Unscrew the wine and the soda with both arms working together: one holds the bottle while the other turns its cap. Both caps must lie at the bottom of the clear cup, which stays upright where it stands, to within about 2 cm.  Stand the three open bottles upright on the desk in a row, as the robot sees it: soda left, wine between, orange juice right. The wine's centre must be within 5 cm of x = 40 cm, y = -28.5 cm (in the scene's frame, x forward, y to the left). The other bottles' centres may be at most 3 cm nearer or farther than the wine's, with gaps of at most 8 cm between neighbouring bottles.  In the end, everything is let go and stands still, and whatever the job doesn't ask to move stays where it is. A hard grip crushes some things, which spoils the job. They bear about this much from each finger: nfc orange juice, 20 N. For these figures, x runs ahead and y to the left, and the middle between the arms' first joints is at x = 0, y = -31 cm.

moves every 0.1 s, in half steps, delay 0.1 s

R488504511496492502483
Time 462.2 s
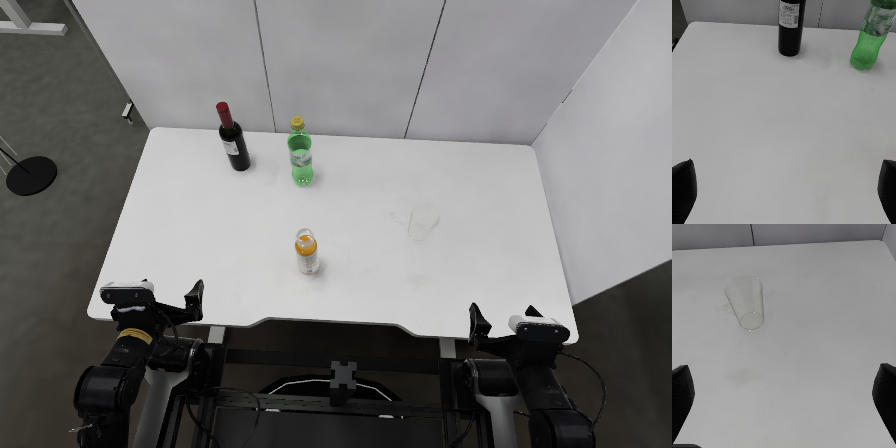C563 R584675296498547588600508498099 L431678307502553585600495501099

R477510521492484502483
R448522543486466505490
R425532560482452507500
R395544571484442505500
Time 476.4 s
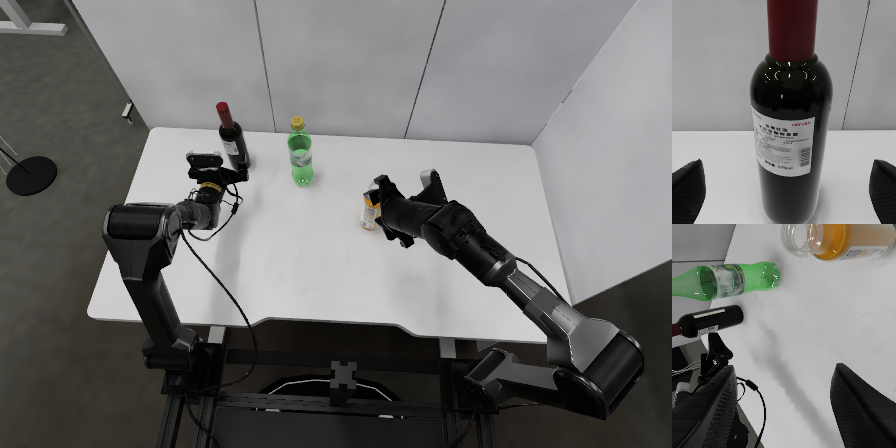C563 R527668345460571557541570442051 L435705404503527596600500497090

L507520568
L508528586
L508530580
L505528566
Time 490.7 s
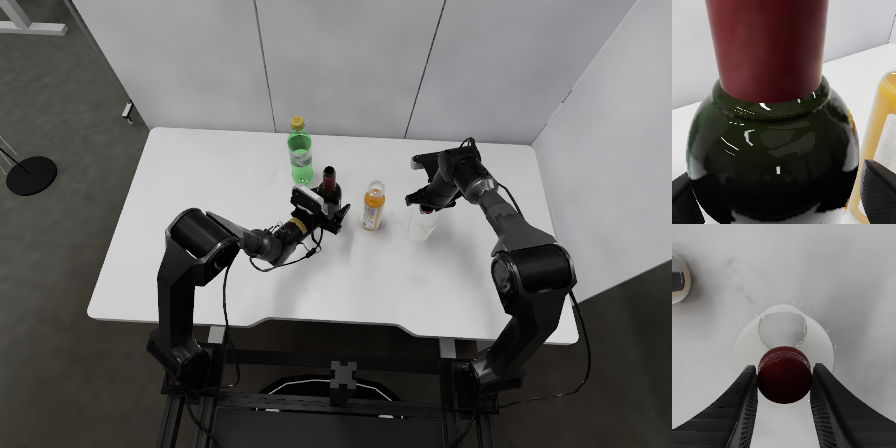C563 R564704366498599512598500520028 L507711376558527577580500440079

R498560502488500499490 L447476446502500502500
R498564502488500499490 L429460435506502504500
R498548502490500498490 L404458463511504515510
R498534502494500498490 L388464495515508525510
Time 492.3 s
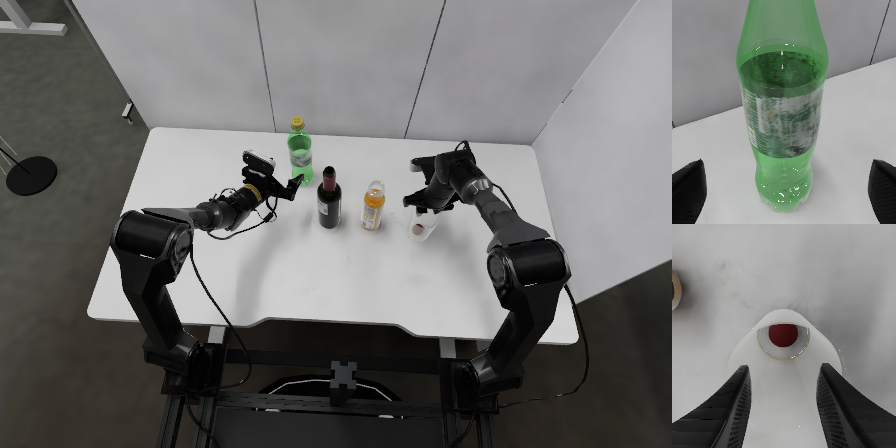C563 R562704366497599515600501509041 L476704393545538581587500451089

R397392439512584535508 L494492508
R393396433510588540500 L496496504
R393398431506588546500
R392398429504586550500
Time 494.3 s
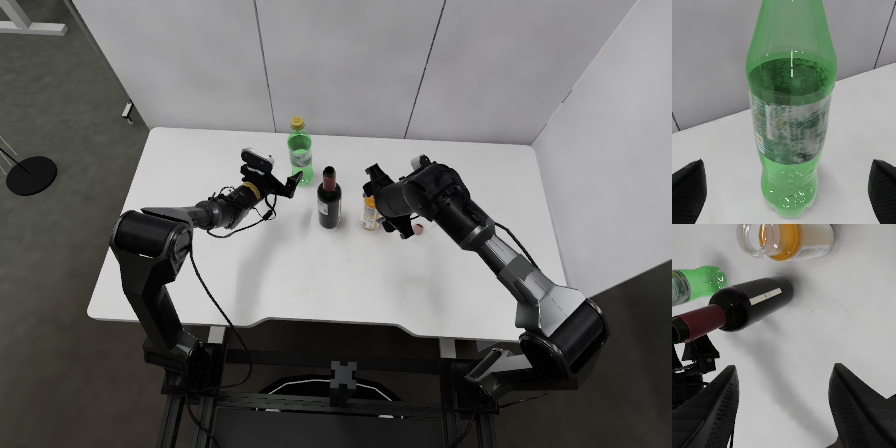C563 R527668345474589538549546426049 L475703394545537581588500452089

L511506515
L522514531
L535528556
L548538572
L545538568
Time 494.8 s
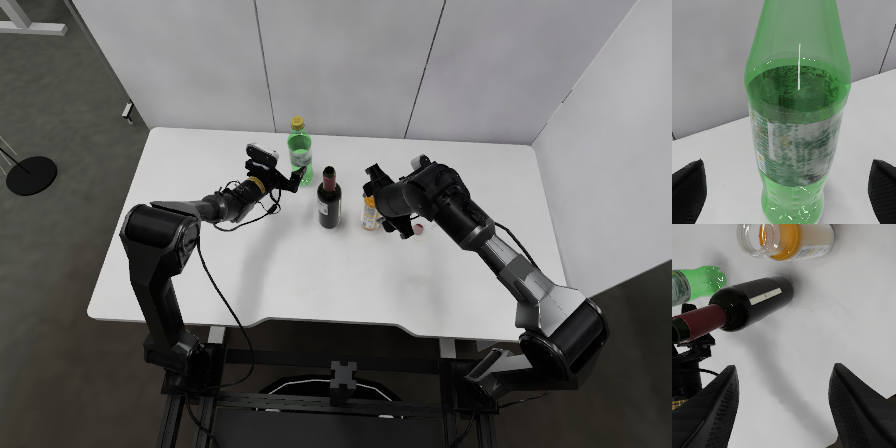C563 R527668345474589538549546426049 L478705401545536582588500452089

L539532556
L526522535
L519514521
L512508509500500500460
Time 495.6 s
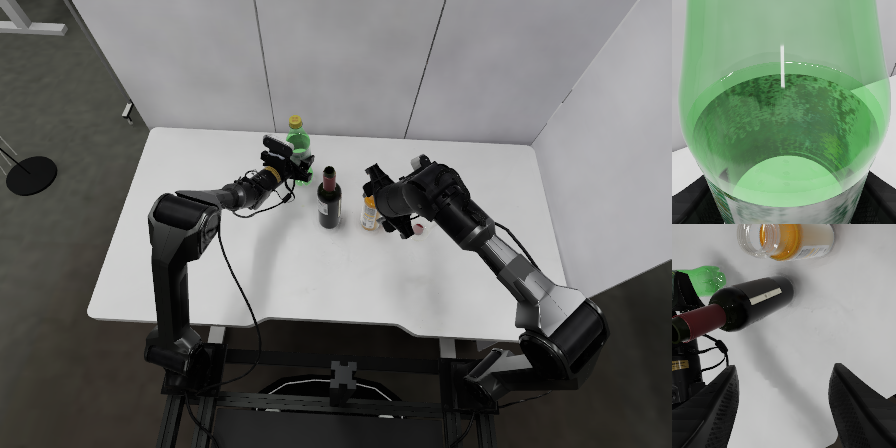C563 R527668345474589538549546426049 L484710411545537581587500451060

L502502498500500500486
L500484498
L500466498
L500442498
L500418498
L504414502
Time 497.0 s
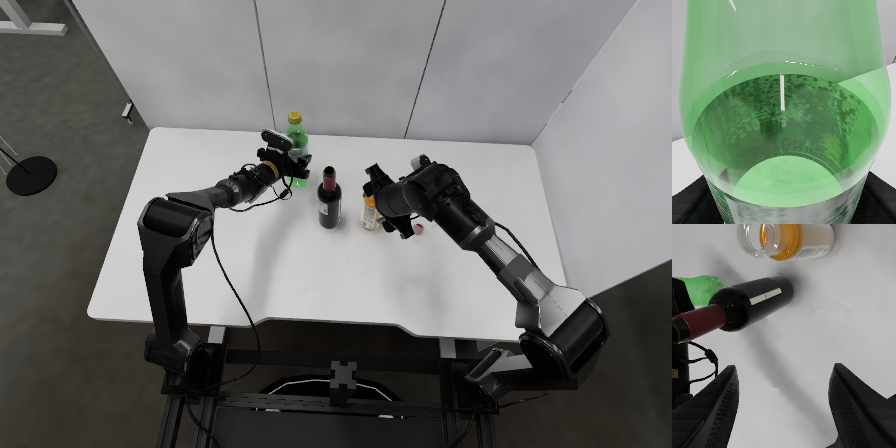C563 R527668345474589538549546426049 L483705409543544579588500453060

L510454508512502493490
L508478504506502496490
L502496500
L502502498
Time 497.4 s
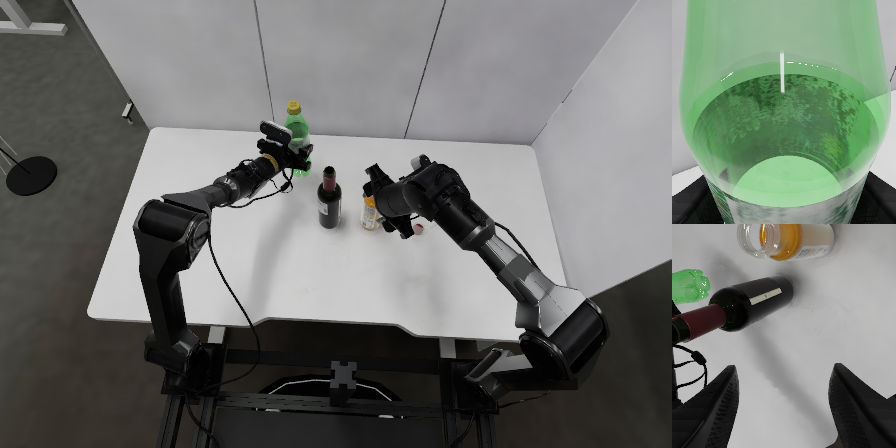C563 R527668345474589538549546426049 L484699411544538581588500452060

hold
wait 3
R478498497500494502500 L494504490502500502490
R458494494502488502500 L487504481504502504490
R421490488502480504500 L478506457508504510490
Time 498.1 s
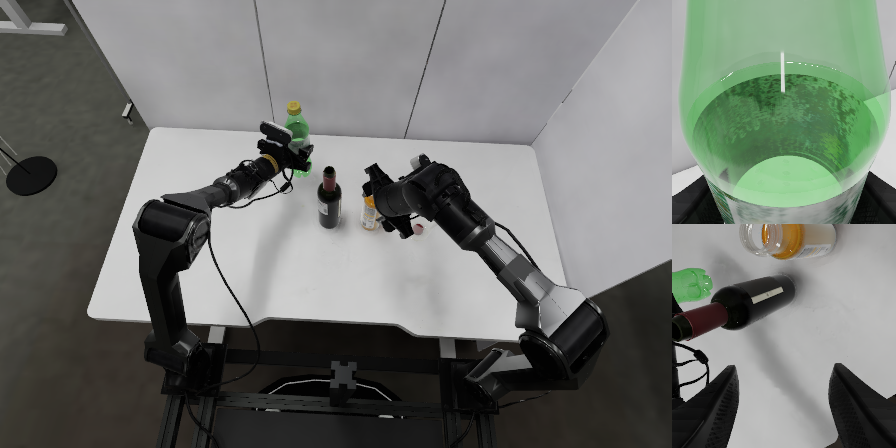C563 R525666345473588539550547428049 L484699409545538581587501451060

R395492483502476504500 L469508441513504513490
R399496483500478504500 L468510413519502519490
R413500484500482502500 L471512395521502523490
R447504489498490500500 L478512381525500527490
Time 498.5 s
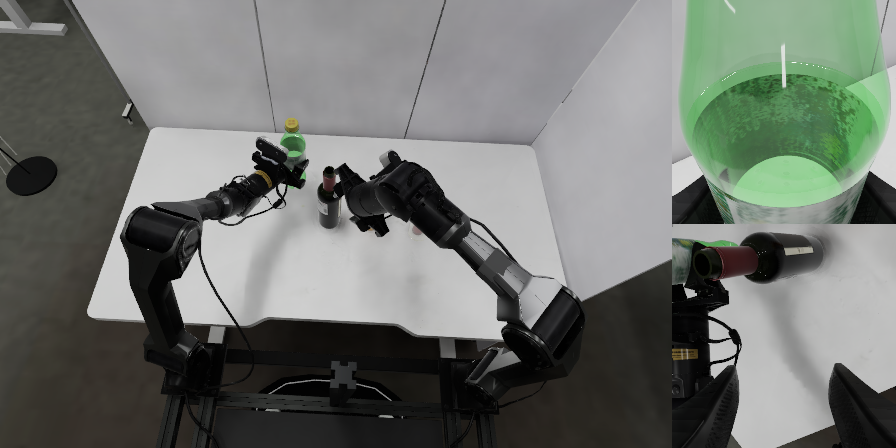C563 R510664343466586537558550436049 L480700396545536582585512448060

R474508491498494500500 L490512372525500527490
R492510494 L506514372527502529490
R496508498 L514516373528502531490
R496508498 L529516392524502531490
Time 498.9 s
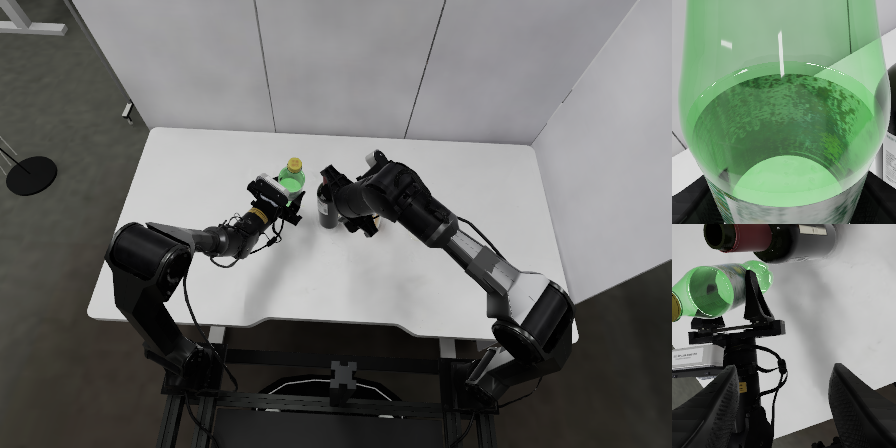C563 R507664342465586537559551437049 L482702376543531585581528448060

R496510498 L538514408522502531490
R496508498 L535510434515502525490
R496508498 L528508451511502519490
R498506498 L511510473505500512490
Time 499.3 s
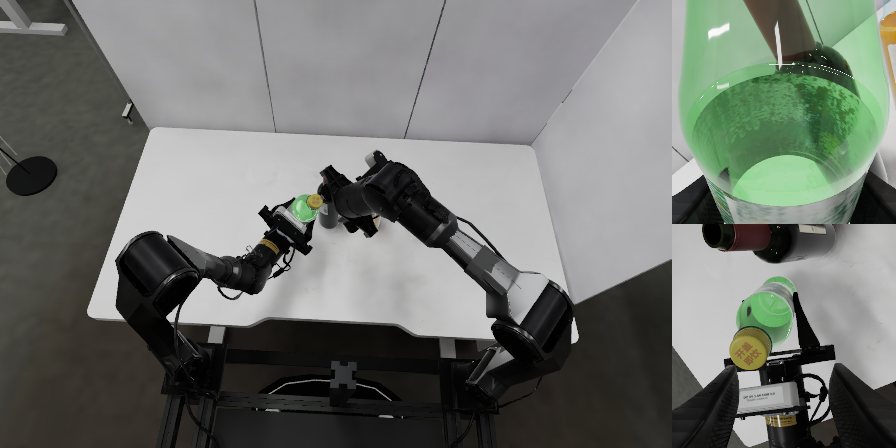C563 R506665342465586536559550437049 L490702361542527587573546450060

R498504498 L499512486502498508490
L494512494500498506490
L494514496498500506490
L492516496498500506490
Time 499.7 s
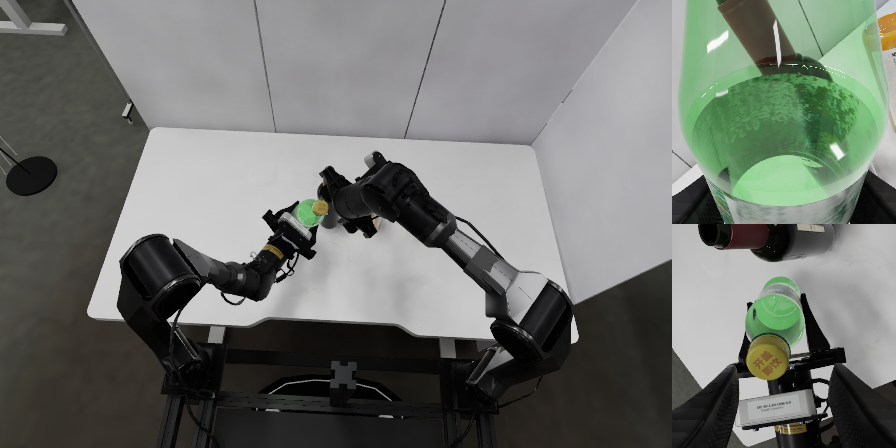C563 R506665342465587536559550437049 L491701360542525587573548451060

L494516496498500506490
L492514496498498506490
L494512498
L498508500
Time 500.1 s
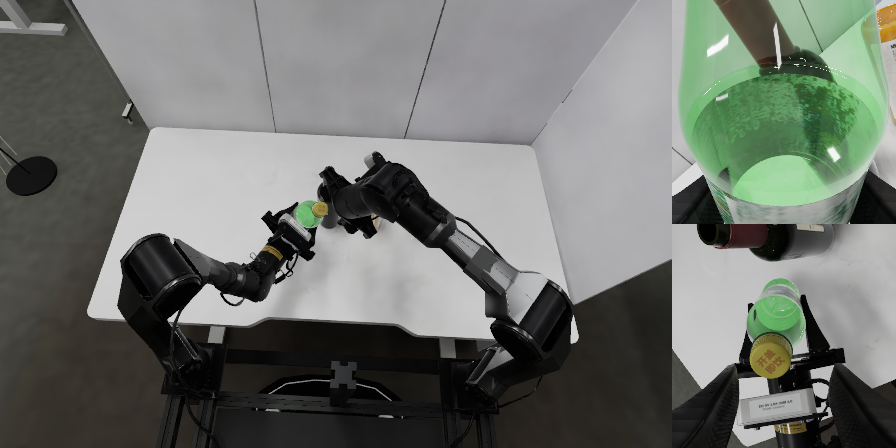C563 R506665342465587536560550437049 L490703359541527587572549451060

L500504500
hold
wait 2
R490510506498500502500
R481522511496498502500
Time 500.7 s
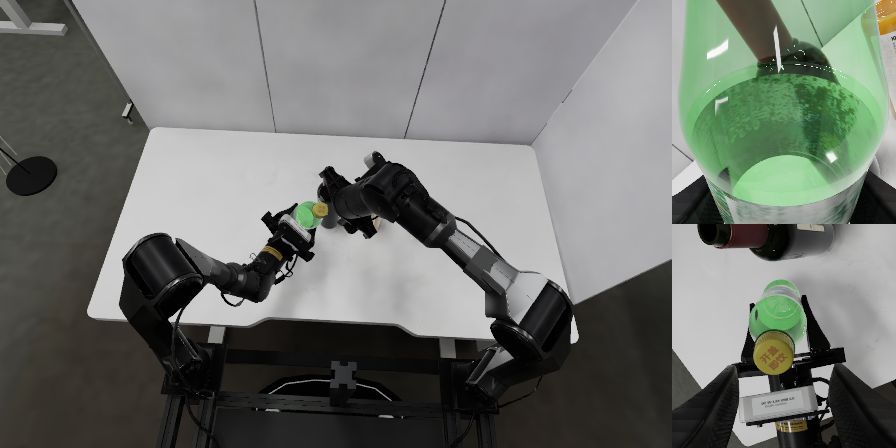C563 R506665342465587536559550437049 L490703359541527587572550451060

R469536520496498504500
R465546524
R471538521
R483530517
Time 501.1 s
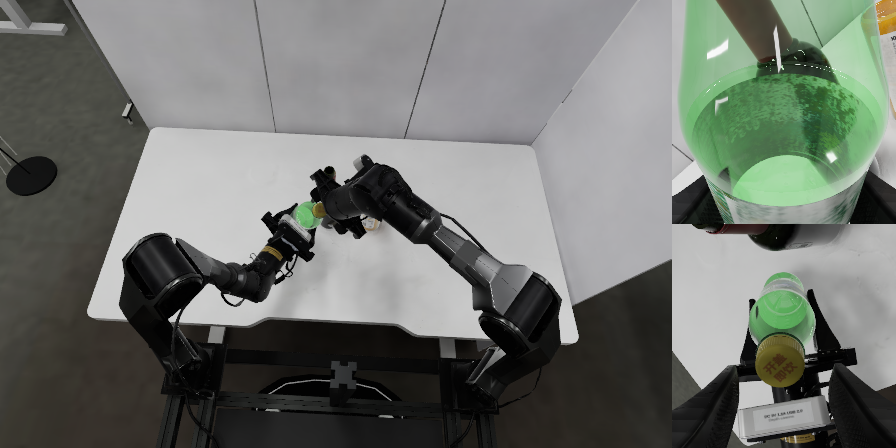C563 R501671344464587533560549437049 L490703359541527587572550451060

R491516512
R496510508
R498504506500498502466
R500500504500498502466
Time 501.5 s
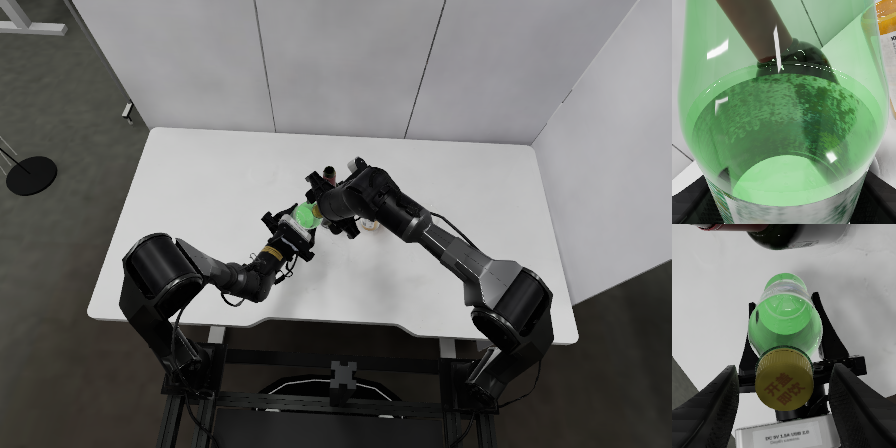C563 R499675346463587533560550437037 L490703359541527587572550451060

R502500504500500500479
R504498504500500500486
R504498504500500500486
R502498504500500500486
R504498504512476489490
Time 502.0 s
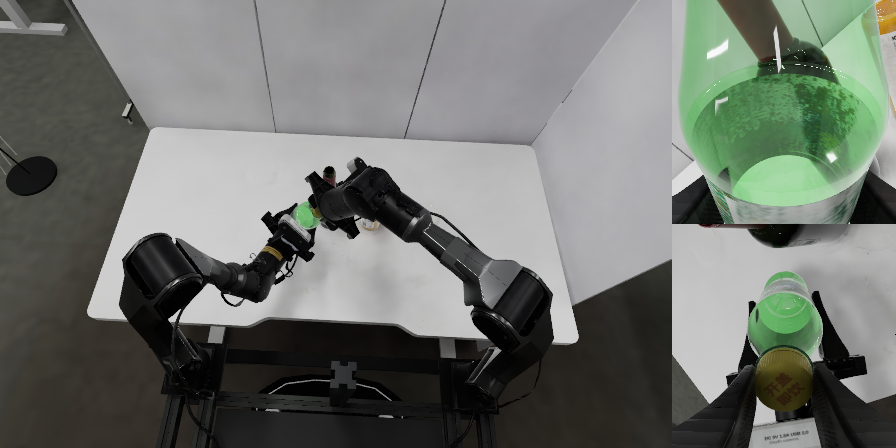C563 R499675346463587533560550437030 L490703359541527587572550451060

R502498504523452481490
R502498502540414466490
R502498502552390455490
R504498502558374447490
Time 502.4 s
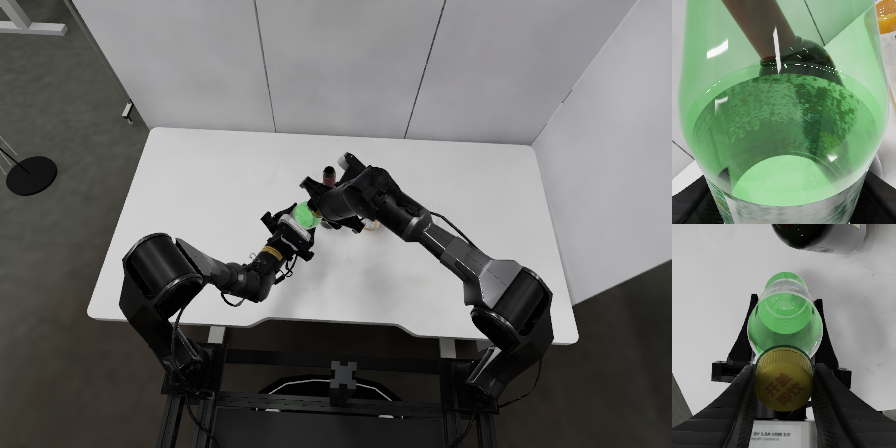C563 R499675346462587533580548464030 L489703360540527588572549452060

R504498502561370445490
R504496500561370445490
R504496500562370447490
R502494500562370447490
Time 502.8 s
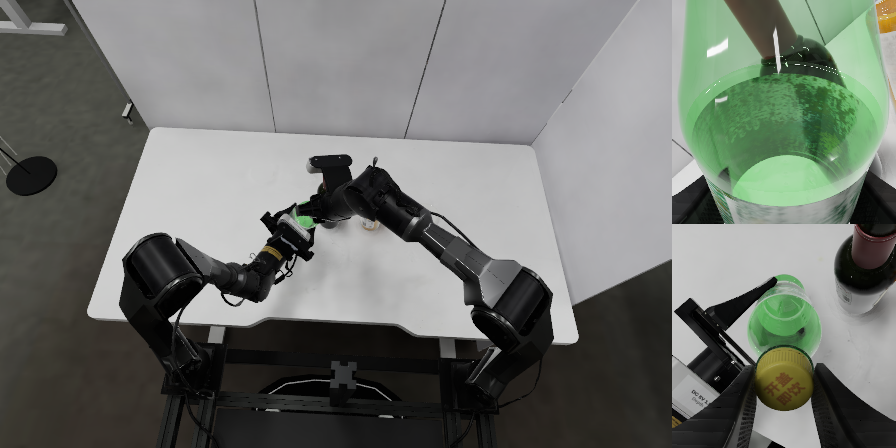C563 R499675346463587533585518549030 L489704360540528588573549452060

R502494500562368447490 L504500498
R502496498562368447490 L504498498
R500496498562368447490 L504496498
R500496498562370447490 L504496498
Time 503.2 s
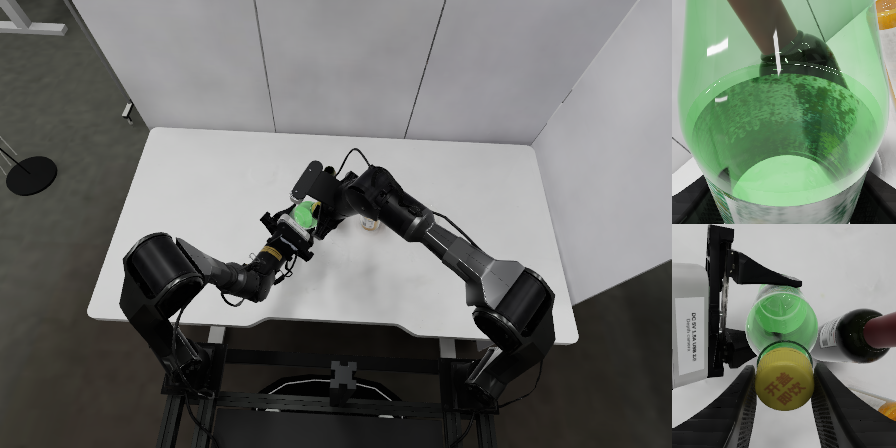C563 R500674346463587533528477593030 L489704360539528587573549451060

R500494496562370449490 L504496500
R500492496558378451490 L502496500
R500492496554384453490
R502486494537424470490
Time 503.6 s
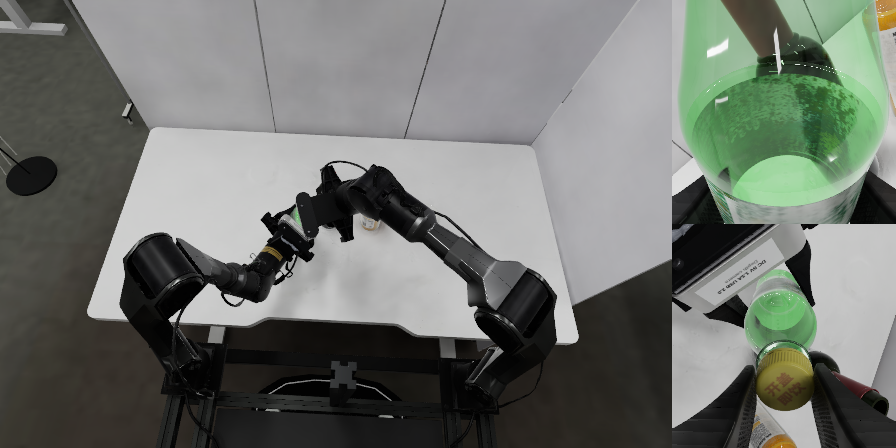C563 R500674346463587534455452575030 L489704359540528587572549451060

R504480492519460485490
R507470488506488498490
R513460483
R513458483
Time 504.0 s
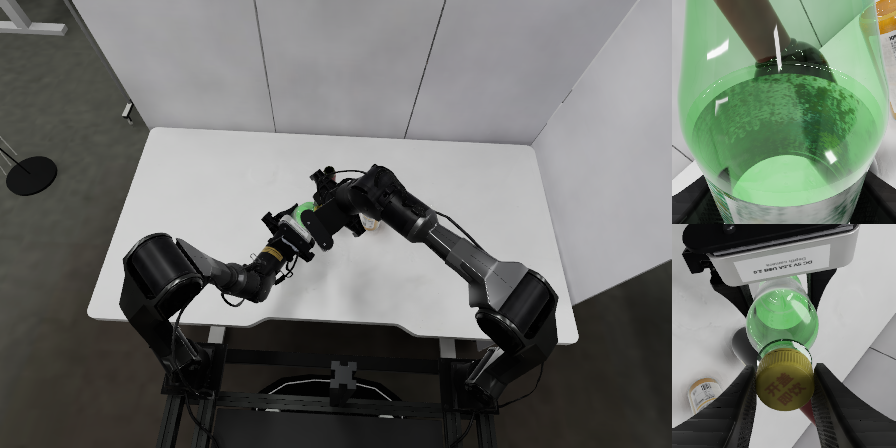C563 R501673346463587534440450562030 L490703359541527587571550451060

R511460483 L496504502
R507472488 L496504502
R504480490 L496504502
R502482490 L496504502
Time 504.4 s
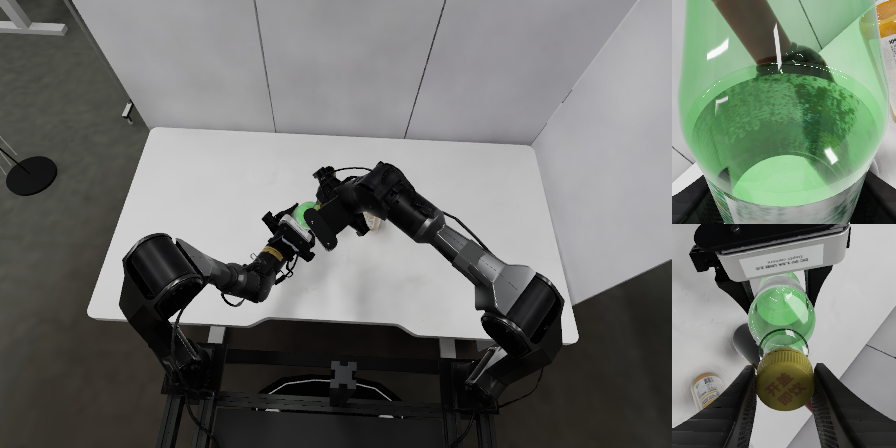C563 R502670345463587534440450562030 L490703359541527587571550451060

R502482492 L496504500
R502484492 L496504500
R502484492 L498504500
R502486492 L498504500
R500490494
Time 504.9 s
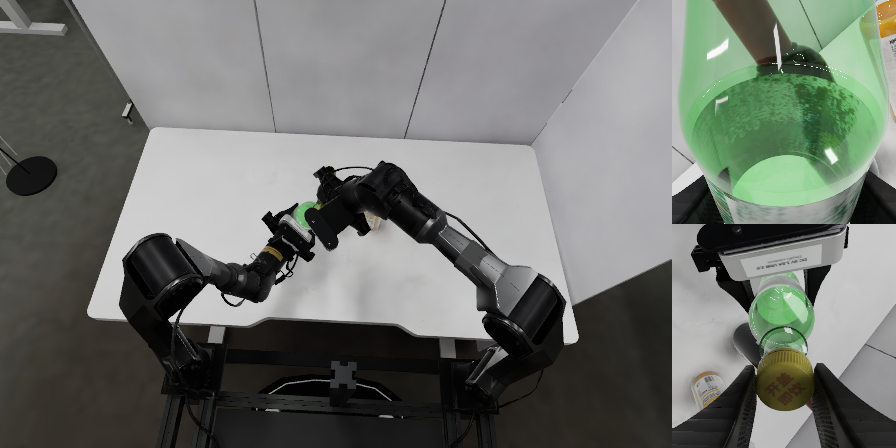C563 R503668344463586534440450562030 L490703359541527587572550451060

R500496498
hold
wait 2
R514510505494514502490 L496502504496502496490
R528518509486526503490 L492502508494504494490
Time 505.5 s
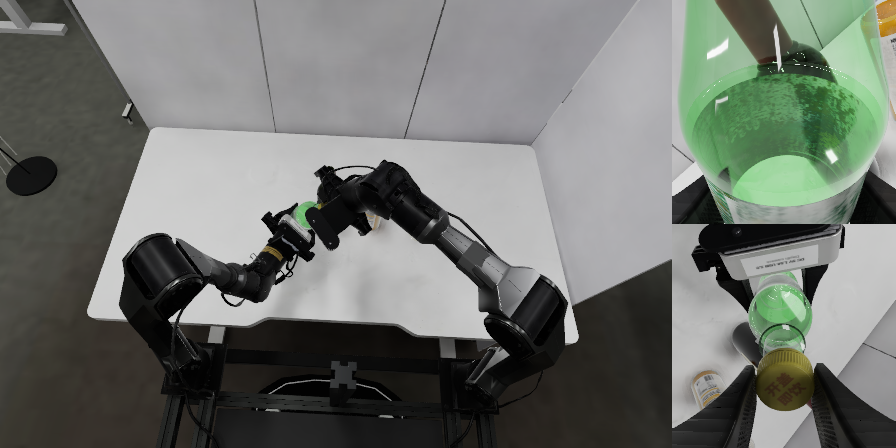C563 R503667344463586534440449562030 L490703359541527587572549451060

R557536517472552505490 L485502519487506489490
R581552528462572508490 L483498523483508485490
R606566535454592510490 L479494531479510477490
R616572536452604510490 L478492537475512473490
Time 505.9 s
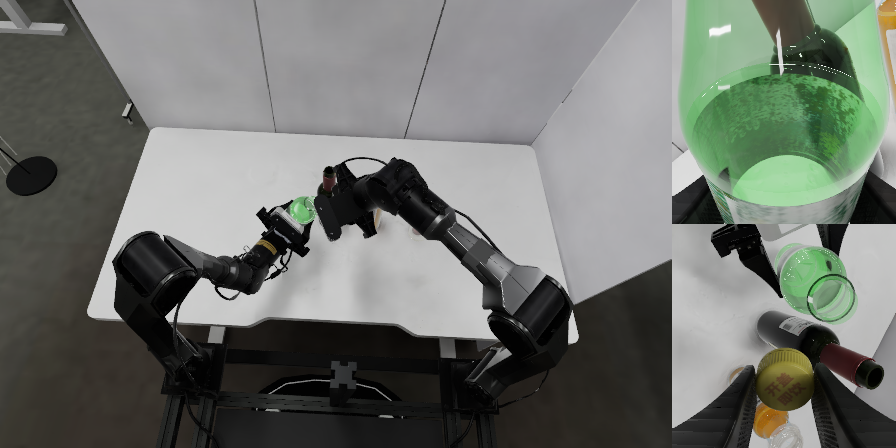C563 R511672347468589532463458583030 L486704363543531584574541447060

R620574536452612510490 L478490543472512469490
R622574536456614510490 L482488545470512469490
R622576538460616510490 L486486543473510471490
R622580538462616508490 L486486539475510473490
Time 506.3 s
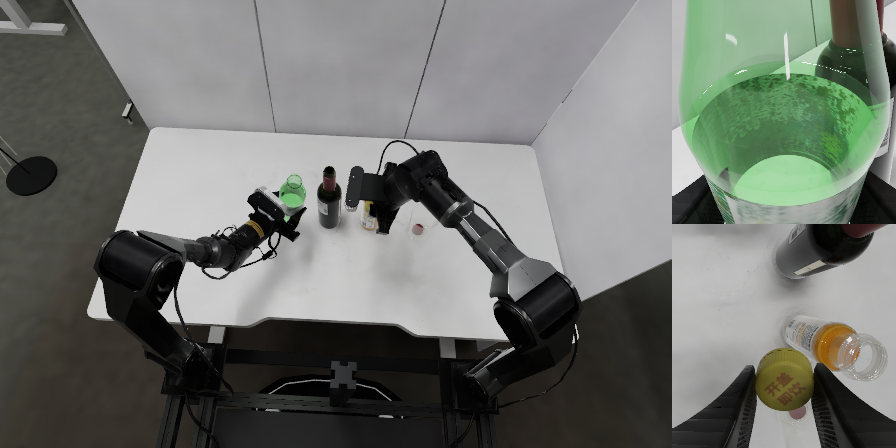C563 R532683354481595525530481594030 L482703371554536576577516438060

R620584542466616506490 L487500531479508479490
R620588544468616504490 L487514527483506483490
R616586542472610503490 L493536516488504491490
R612580541478602501490 L498544510494502492490
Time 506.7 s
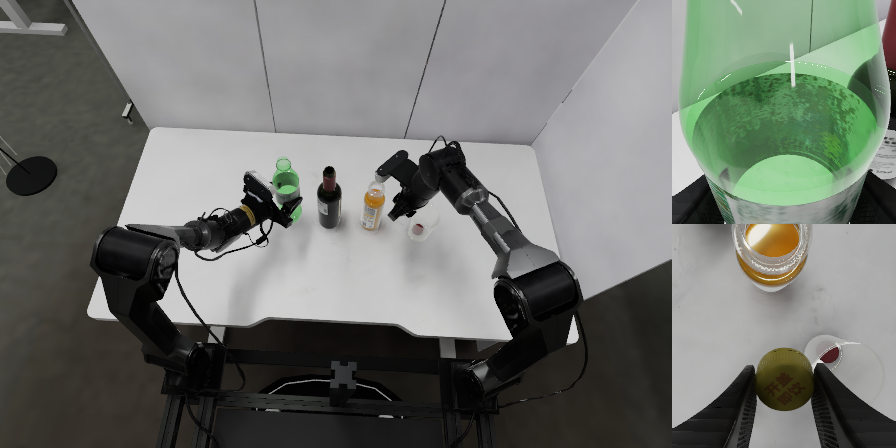C563 R551694361490598518582498558030 L480705376560539570576502435060

R594566532484580499490 L500538506
R573554526490562496490 L502528504
R545536518494536496490 L498516504
R525524511498518496490 L498510504
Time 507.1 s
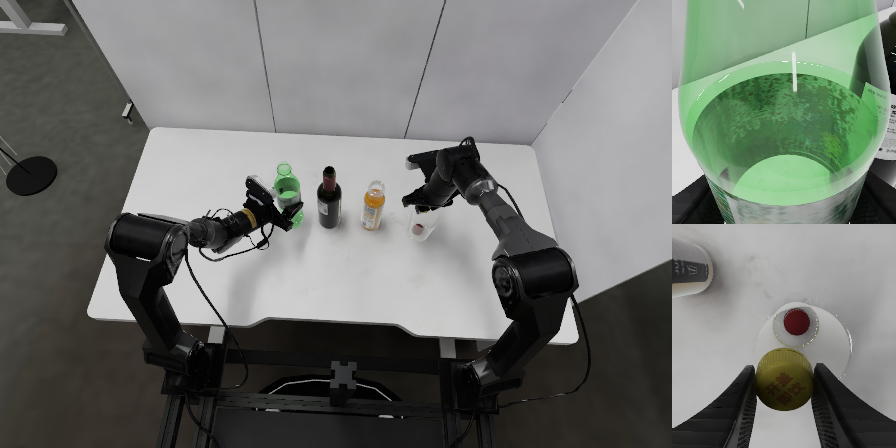C563 R562702365496599512598501522030 L480710376561538569575500434060

R514516507500506498490 L496506502502498498520
R510512508 L496506500500498500520
R510512508 L494510500498498500515
R510512506 L490524494494498504500
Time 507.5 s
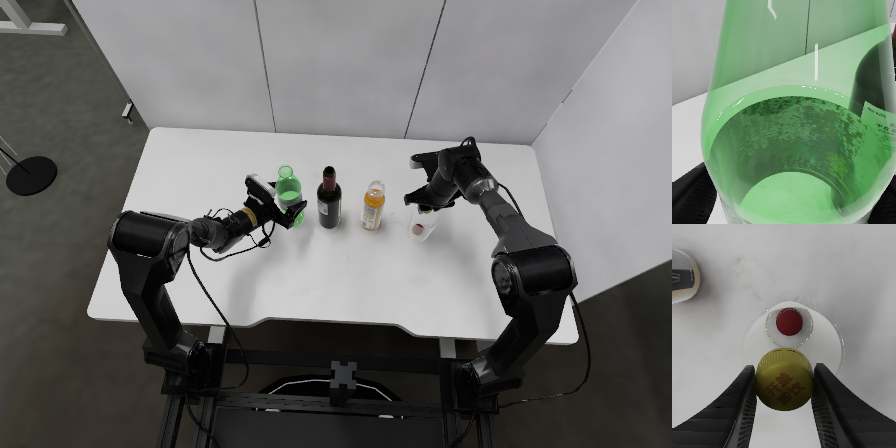C563 R563702365497599512598501519030 L481707378563533571575500434079

R508510504 L490530492492498506500
R506508502 L490532490490498508500
R504506500 L492530490490498506500
R502504498 L492528490490498506500
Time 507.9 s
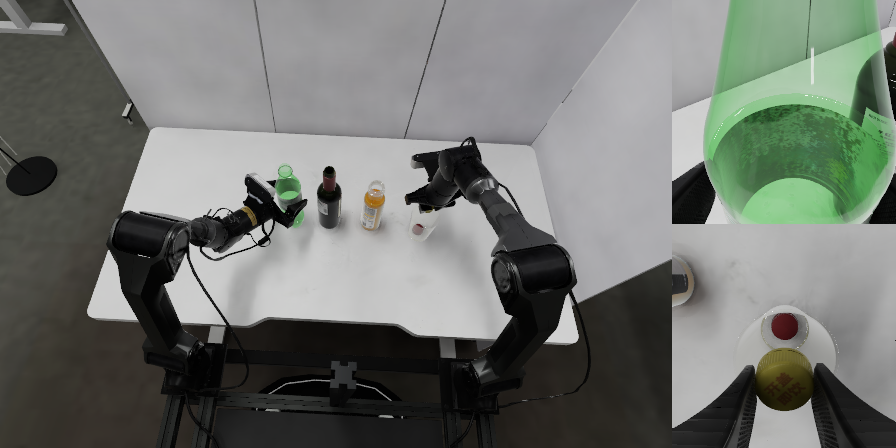C563 R564703366497599513598500519030 L481707378562533571575501434079

L494522492492498504500
L496516496
L498508498
hold
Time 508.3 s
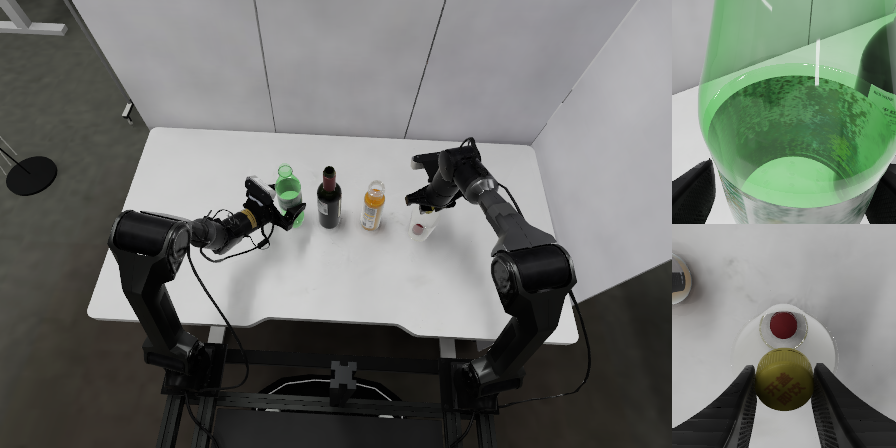C563 R564704366497599512598500519030 L480711377561537570576500434079

hold
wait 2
R500520500496498498490 L487492487
R500542500492498496490 L475484471
R500554500490498496490 L455466442
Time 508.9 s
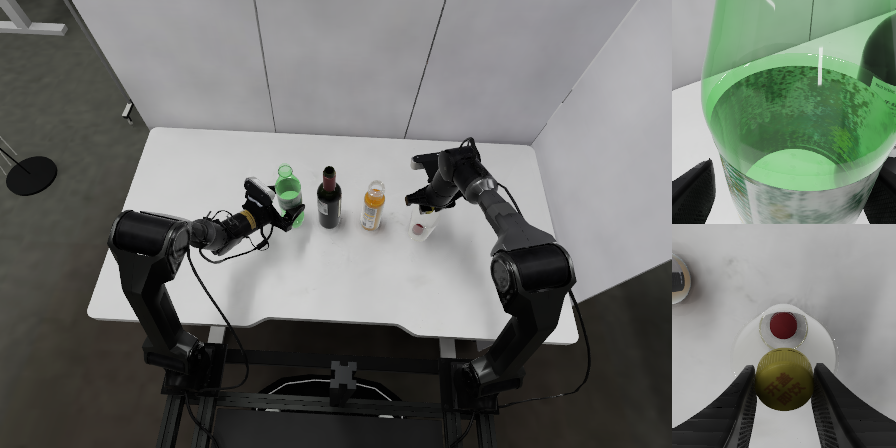C563 R564705366498599511598500519030 L479711376560538570576500435079

R500556500488500497490 L446450421
R500544500492500498490 L459438402502504498500
R500532502494500498490 L475432393
R500520502 L492442410
